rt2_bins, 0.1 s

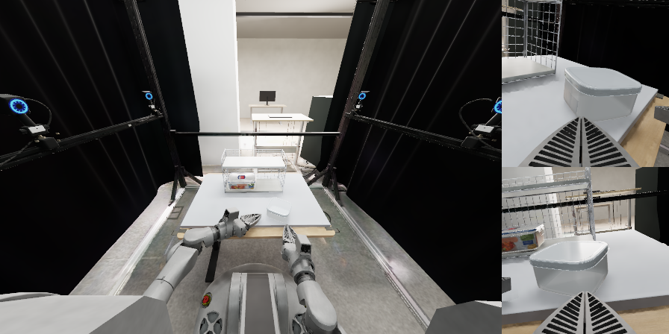R 329 -144 32, 97 1 -23, -2 -99 -11, 0. L 394 -12 32, 58 -78 -23, -78 -62 11, 0. Base. Camera -123 26 621, 87 1 -49, 1 -100 0

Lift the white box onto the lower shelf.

0 132 128 128 129 128 129 255 131 125 127 127 129 128 255 128 128 128
